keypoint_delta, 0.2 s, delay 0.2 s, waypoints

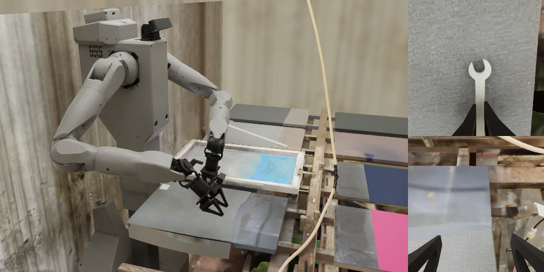R 71 758 1278, 73 65 -23, -30 0 -95, 70. L 14 839 1626, -19 98 6, 34 1 94, 8. Camera 873, 0 34 94, 100 0 0

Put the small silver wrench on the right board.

R500501501502499502499498494 L505506497498501489504500504
